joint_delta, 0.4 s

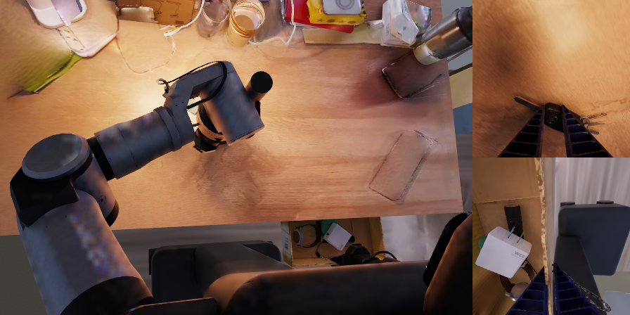R joints 45 -38 24 -116 -13 40 22, -10 -254 -75, 12 5 -99, -99 2 -12, 10. L joints -47 33 -58 -94 49 83 -31, 318 76 19, 4 -2 -100, 83 -55 5, 26. Camera 157 211 862, 12 -22 -97, -4 -98 22

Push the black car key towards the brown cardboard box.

R500500500500500500500490 L529423503485472521459499
